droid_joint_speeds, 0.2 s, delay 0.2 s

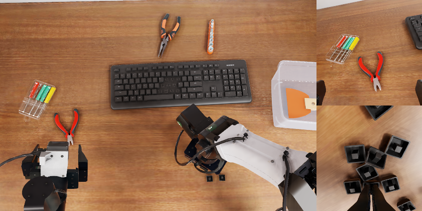R joints 37 94 46 -43 0 72, 199 -103 20, -1 0 -100, -59 -81 1, 4. L joints -1 1 9 -32 -5 9, 214 263 134, 90 9 -43, 1 -98 -18, 94. Camera 27 35 897, 36 -2 -93, -3 -100 1

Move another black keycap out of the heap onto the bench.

[0.03, -0.18, 0.18, -0.18, 0.01, 0.02, 0.99, 0.00, 0.00, 0.00, 0.00, 0.00, 0.00, 0.00]
